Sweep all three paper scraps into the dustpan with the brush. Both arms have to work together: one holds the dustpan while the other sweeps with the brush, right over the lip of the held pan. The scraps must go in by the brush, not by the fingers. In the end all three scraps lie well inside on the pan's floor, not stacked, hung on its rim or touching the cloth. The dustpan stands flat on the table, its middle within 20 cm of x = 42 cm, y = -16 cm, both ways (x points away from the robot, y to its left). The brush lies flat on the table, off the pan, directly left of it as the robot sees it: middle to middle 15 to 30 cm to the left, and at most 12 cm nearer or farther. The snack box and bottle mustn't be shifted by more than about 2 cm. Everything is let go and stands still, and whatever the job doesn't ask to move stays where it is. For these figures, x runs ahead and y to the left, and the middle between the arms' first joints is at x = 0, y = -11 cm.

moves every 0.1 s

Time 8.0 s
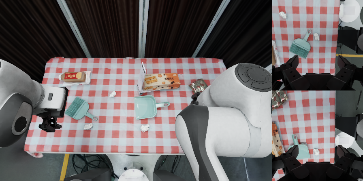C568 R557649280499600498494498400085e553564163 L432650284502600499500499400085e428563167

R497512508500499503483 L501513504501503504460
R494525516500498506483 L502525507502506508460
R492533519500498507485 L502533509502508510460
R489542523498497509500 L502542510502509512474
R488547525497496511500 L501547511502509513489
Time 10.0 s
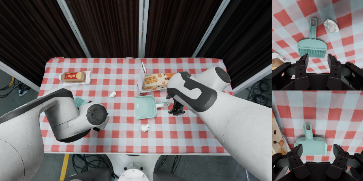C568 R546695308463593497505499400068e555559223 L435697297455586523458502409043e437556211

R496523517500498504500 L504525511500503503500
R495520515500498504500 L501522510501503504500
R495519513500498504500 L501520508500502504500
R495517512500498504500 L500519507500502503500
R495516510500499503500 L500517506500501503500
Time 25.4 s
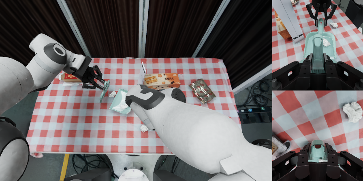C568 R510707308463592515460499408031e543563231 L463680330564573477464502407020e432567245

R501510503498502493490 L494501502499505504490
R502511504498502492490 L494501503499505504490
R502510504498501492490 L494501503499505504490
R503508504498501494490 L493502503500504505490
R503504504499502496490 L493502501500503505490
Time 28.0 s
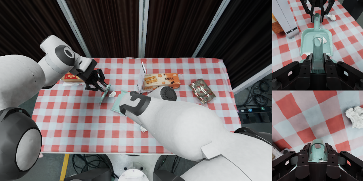C568 R511713309473596512459500409031e540565236 L464689329557577471459497409020e434570250

R498502502 L534501487504499500490
R498502502 L537497484504498501490
R498502502 L537494482504497502490
R498502502 L539493480504496502490
R498501502 L542492478504496501490
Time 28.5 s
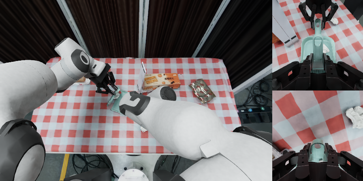C568 R511714309473596512459500409031e540565236 L478690325552581473457497410020e438568246

R499500501 L543493476503497500490
R499499501 L543494476503497500490
R500499500 L535495479502496499490
R500499500501500502490 L529495483502496499490
R502500499503500506490 L516492488502496498490
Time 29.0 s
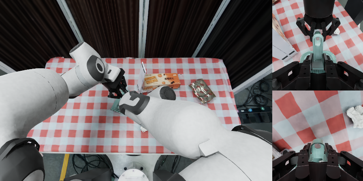C568 R511714309473595512459500409031e540566237 L491689319550583474457497410020e441565241

R503502499504500510490 L507490493502496497490
R504502500504500509490 L496486498502496497490
R504501502502499507490 L490484501502496497490
R500499502501499505490 L477481506501496497490
R496498502500500504490 L467479508500497496490
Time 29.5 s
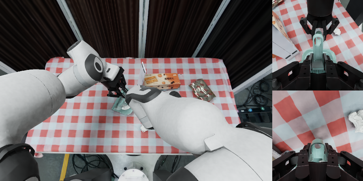C568 R513715309467593516458501409031e542566238 L489685320551583476459499409020e440564239

R495497501500500503490 L472482505499498496490
R496494500500499503490 L476485503499500496490
R498490500501499503490 L482488501500501496490
R503477499501499504490 L494492493500500496490
R506463498502499505490 L503495486500498496490
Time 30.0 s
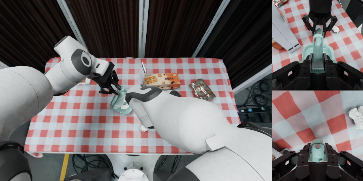C568 R511714310464592516459500409031e542566237 L482681323553581477462499407020e437563238

R513462494502498504490 L510495478500496496490
R520465489502497503490 L515495472500494495490
R534475480500495501490 L518495470501491495490
R543483475499492500490 L519496469501490495490
R547488474499491500490 L517497471501490495490
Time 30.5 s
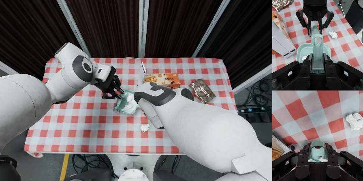C568 R519707308460591516463500407031e547562230 L487681316557579478467498406020e437561233

R550491473500490500490 L516497472501490496490
R550492472500490500490 L515497474501490496490
R550492471500489500490 L515497475501490496490
R537491476500492500490 L511496480502492496490
R536490476500492500490 L511497479502492497490
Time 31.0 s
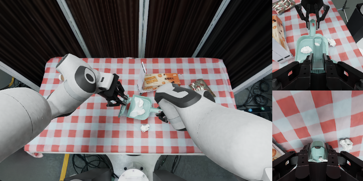C568 R536707303459590512473500404031e552560226 L492681308561577483474499403020e436559227

R537490474500491500490 L512496478501491497490
R542491472499489500490 L514497475501490496490
R533491476499492500490 L511497480501492497490
R534492475500492500490 L510497479501492497490
R536492474500491500490 L510497478501491497490
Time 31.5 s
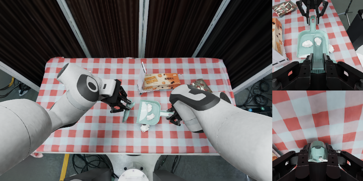C568 R549706298458591508482500402031e556559224 L496680302564575486480499402020e436558221

R540492471500489500490 L512497476501490497490
R533492475500492501490 L509498479502492498490
R534492474500492501490 L509498477502491498490
R532492474499491500490 L509497477501491497490
R531492474499491500490 L509497477501491497490
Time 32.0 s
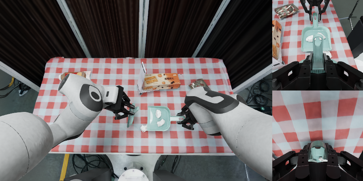C568 R562706292458591503493500400031e560559222 L501680296567574491488499401020e435556216

R523492479499493500490 L506498481501492498490
R516493483500495500490 L506498481502492498490
R511494486500496499490 L506498481502492498490
R506494487500496499490 L504498484502493498490
R504499488499497496490 L502499484502494499490
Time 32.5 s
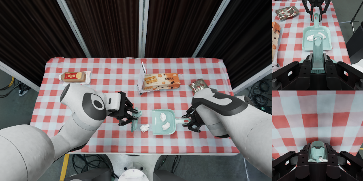C568 R568706289458591502497501400031e561559222 L505680291569572495494498400020e435556212

R502503488499498494490 L501499487502495499490
R502506488499498492490 L500499488502495499490
R500505488499498493490 L500499490502495499490
R497507489498499493490 L499499491502495499490
R497507490498499493490 L499499491502496499490
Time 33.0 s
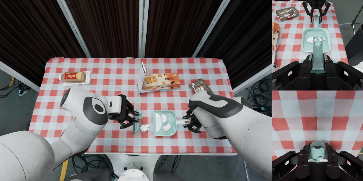C568 R569708288463593502499502400031e561559222 L506680288570571496497498400020e434556210

R497509490498500492490 L499499490502496499490
R498510490498500492490 L499499491502496499490
R498508490498500494490 L498500492502496500490
R498506491497500496490 L497500493503496500490
R499504491497500497490 L497500494503497500490
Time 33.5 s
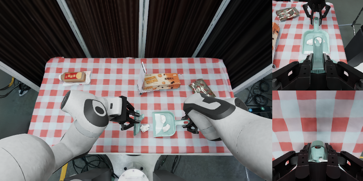C568 R568710288468595502499502400031e560559222 L507680287570571497498498400020e434555209

R500504492497500497490 L496499495502497500490
R500504492497500497490 L496499495502497500490
R500504492497500497490 L496499496502498500490
R499503493498500497490 L497499496
R499502494 L498499498
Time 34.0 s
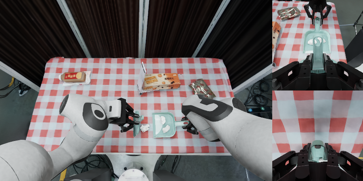C568 R568711287470595500499500400031e560559222 L506680286570571500501499400020e434555207

R500501496
hold
L501501502
R501498501 L501501502
R501498501 L501501502
R501498501 L501501502
R501498501 L501501502
R501498501 L501501502
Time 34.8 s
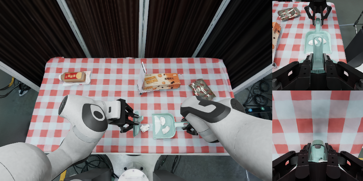C568 R568711286471596500499500400031e560559222 L506679285570571500501500400020e433555206

L500501502
L500501502
R499498501 L500501502
R499498501 L500501502
R499498501 L500502503500500497490
R499497501501500498490 L501502502500500494490
R499500501 L501509502500500494490
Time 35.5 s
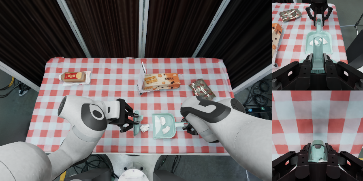C568 R568711286471596500499500400031e560559222 L506679286572569502501501400020e433555207

R499503501 L501516500499501496490
R499507499 L501525499498501497490
R499510498 L502531499498501498490
R499510497 L507526501
R499510497 L511519502
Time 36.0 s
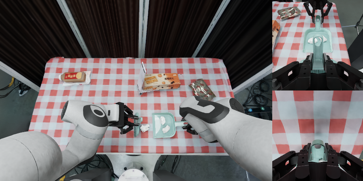C568 R568711287473596501500501400031e559559222 L506687285573568502501501400020e437556213

R499510497 L521510503
R499510498 L530503502
R499510498 L541500501
R499509498 L547500500
R499507499 L547501500
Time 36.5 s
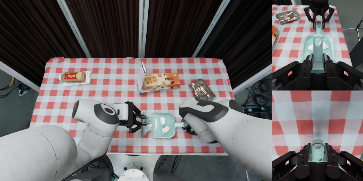C568 R568713286473596501498501400031e559559223 L517688286575566501501501400020e441557218

R499505500 L545502500
R499502501 L542502501
R500499502 L541501502
R500498503 L543501502
R501497503 L545501502
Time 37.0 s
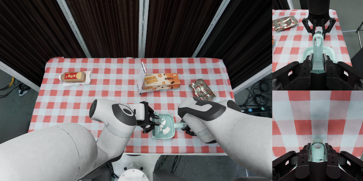C568 R568714285473596500499500400031e559559225 L532687286575566501500501400020e446559222

R501498503500500501490 L540501501
R501498502500500502490 L534501501
R502500501500500507490 L521498502
R503501500499500511490 L511496502
R505502499499500510490 L498491501
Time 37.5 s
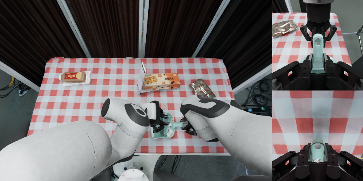C568 R567714286468595501500501400031e560560225 L541686286575566500500501400020e450561225

R507503500499501508490 L490488500
R505503499499501505490 L477483499
R503502499499500503490 L468480498
R502501498 L465479496
R501500497 L465479493
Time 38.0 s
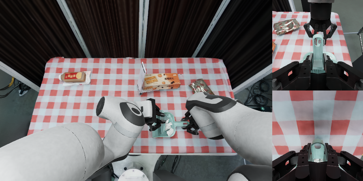C568 R568714287463593501499501400031e561561227 L536683288574567502502501400020e447559222

R502500496 L468481492
R502500497 L472484491
R502500498 L475486491
L479488490
L482489490498502500490
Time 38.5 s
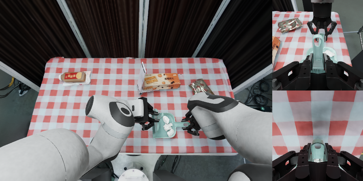C568 R569714286462593501499500400031e562561228 L528680288574567503502502400020e442557217

L484490490498502500490
L484490490497502500490
L484490490497502501490
L487491490497502501490
L489491490
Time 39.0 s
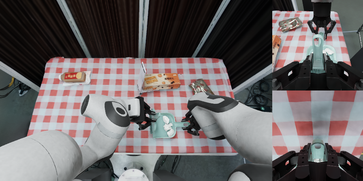C568 R569714286462593501499500400031e562561228 L525679289574567503502502400020e441557215

L492492490
L493493490
L493494490
L493494490
L494494492
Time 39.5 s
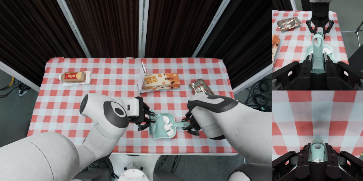C568 R569714286462593500500500400031e562561228 L524678287574567501501500400020e440556213

L495495494
L498497496
L500499498
hold
L502502501
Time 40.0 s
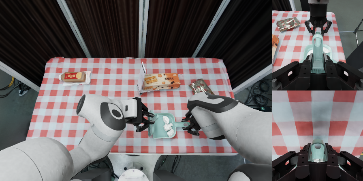C568 R569714286462593500500500400031e562561228 L523676286574567500501500400020e438556211

L502502501
L502502501
L502502501
L502502501
L502502501
L502502501
L502502501
L501502502
L501502502
L501502503
L501502503
L501501503
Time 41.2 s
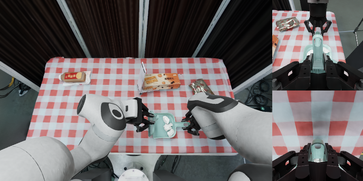C568 R569714286462593500500500400031e562561228 L523677286574567500500499400020e438556211

L501500502
hold
hold
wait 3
R498499500 L497502500502501506490
R497499500 L494504499503503511490
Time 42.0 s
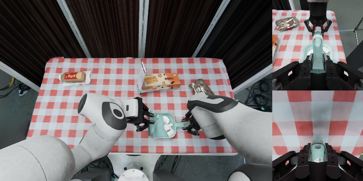C568 R569714286462593500500500400031e562561228 L523678286572569499499500400020e439556212

R496498500 L492506499504505517490
R495498500500501501490 L491506498505505520490
R494497500 L491507498506505521490
R494497499 L490509497506505521490
R493497499 L488511496506505521490
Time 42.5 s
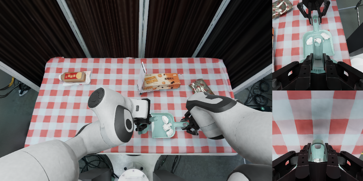C568 R568714286462593500500499400031e561561228 L519681286551586499489505401020e440556211

R492497499 L486513495505505521490
R491497499 L483517495505505521490
R491497499 L480520495505505521490
R490497499 L477523496505505521490
R490497498 L476524497505505521490
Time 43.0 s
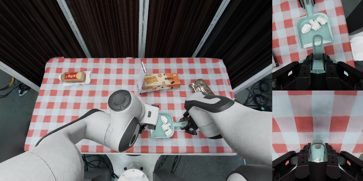C568 R566714287462593499500499400031e561561228 L515686285524597502478508403020e441556212

R490497498 L475525496505505520490
R491497498 L475526496504505520490
R491497498 L473527494503505521490
R491497497 L472527494503504521490
R490497497 L470527495503504522490
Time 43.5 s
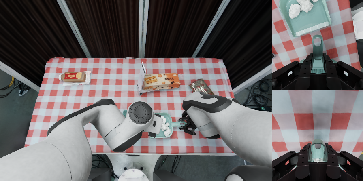C568 R564714287462593498501498400031e560561228 L506695283497599510468508406020e444558217

R489497497 L469527497503505522490
R489498497502502499490 L466528498503505523490
R489498497502502499490 L464528499503505523490
R491498497502502499490 L474521499501503516490
R492498497502502498490 L479520498501503515490
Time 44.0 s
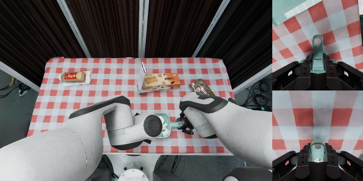C568 R562715287463593498501498400031e560561228 L495705282472595516459503409020e448560224

R493498497502502498490 L482519498502503515490
R493498497502502498490 L486514498502501513490
R494498497502502499490 L493516498502500511490
R496497497502502499490 L497517499503499510490
R497497497502502499490 L498517500503499509490
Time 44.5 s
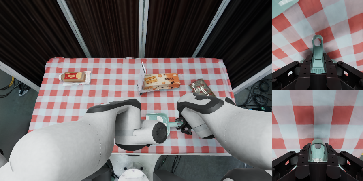C568 R561715287464593498501498400031e559561228 L492711282460589520456501410020e452563230

R497497497502502499490 L498513500502499507490
R497497496502502500490 L497512501501499506490
R497497497502502500490 L496510502502498505490
R498498497 L495509502502498505490
R499498499 L496509501502498505490
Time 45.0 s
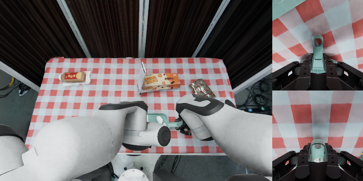C568 R560714286465594500499499400031e558560226 L492715281456587522456500410020e456566235

L496509501502499505490
L497507501502499504490
R501501501 L497504501501499503490
R501502501 L496502501501498503490
R501502501 L496500502501498502490
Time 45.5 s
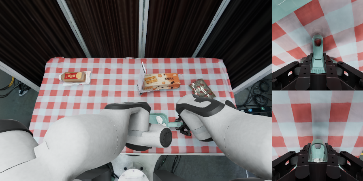C568 R560714286465594500499500400031e558560225 L492718281454586523456500410020e458568237

R501502501 L495499501
R501502501 L495499501
R501502501 L496499500
R501502501 L498499500
R502502501
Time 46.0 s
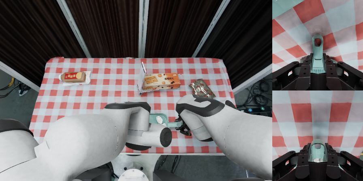C568 R560714286465594500499500400031e558560225 L491717282452585523457500410020e458568237

R501502501
R501502501
R501502501
R501502501
R501502501
R502505501500500497490 L500502499
R502508501500500494490 L500505499
R500507501500499494490 L500505499
R497506499499499495490 L500505499
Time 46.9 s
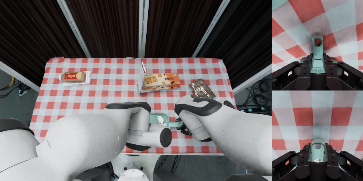C568 R561715286468595501500501400031e558560227 L491718282452585523457500410020e458569238

R495503498499500497538 L501503499500500500532
R496502498499500498538 L501502500500500500532
R497501498499501498538 L501501500500500500532
R497501498499501499528 L501501500500500500523
R497501497498501499517 L501501500500500500511
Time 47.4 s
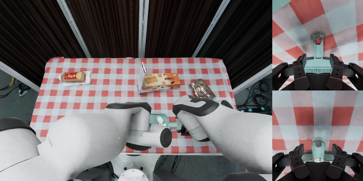C568 R560716287470595501500501400065e558560227 L491718282452585523457500410052e458569238

R497500497499500499505
R499500498
hold
R501499499
hold
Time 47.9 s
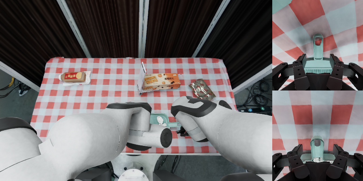C568 R560716286471596500500500400068e557560227 L491719281452585523457500410052e458569238

hold
hold
hold
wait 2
R501492500 L499494500
R501486500 L499487500
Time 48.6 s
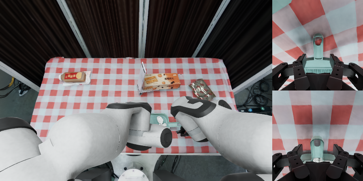C568 R560716286471596499501500400068e557560226 L491719282452585523457500410052e458569238

R501471500500501500518 L499474500499500500533
R501456500501501501518 L499462499499501500533
R510445505501501500516 L494448495496501493532
R520438510502501499500 L487439492493501487520
R530440516502501498500 L477438490491500482508
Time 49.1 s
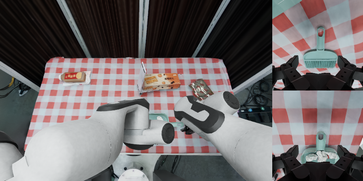C568 R564703289475597499501499400085e558557215 L493707282456588520457499410085e453564230

R536443520502501497500 L469441490491500479500
R527461516 L471458490495500484500
R515478509 L478475491498501490500
R505492503 L488490490500501494500
R501498499 L496500490498501495500
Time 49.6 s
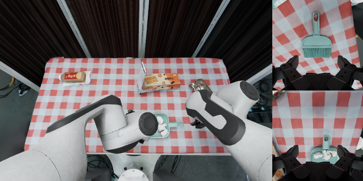C568 R571691294478598501500501400085e558555206 L486694282467593516457500410085e442557212

R500499498 L499503491498501496500
R500498499 L500503492497500496500
R501498500 L499501495498500497500
R502498501 L498499498
R502498501 L497497500
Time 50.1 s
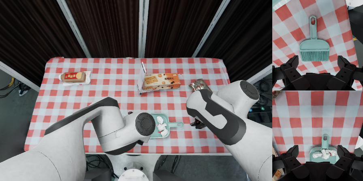C568 R571691294477597500500500400085e558555206 L486696280470595513457499410085e441556212

R502499501 L497496500
L498496500
L499497500
hold
hold
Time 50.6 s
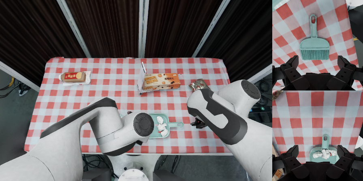C568 R571691294477597500500500400085e558555206 L485694280471595514457500410085e441556210

hold
hold
hold
hold
hold
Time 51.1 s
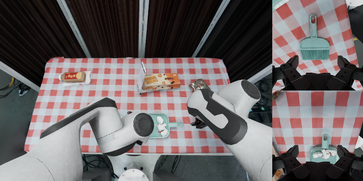C568 R571691294477597500500500400085e558555206 L485694280471595514457500410085e441556210

hold
hold
hold
hold
hold
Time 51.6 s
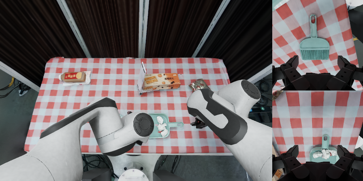C568 R571691294477597500500500400085e558555206 L485694280471595514457500410085e441556210

hold
hold
hold
hold
hold
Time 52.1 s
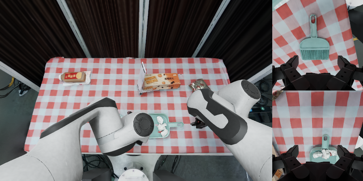C568 R571691294477597500500500400085e558555206 L485694280471595514457500410085e441556210

done
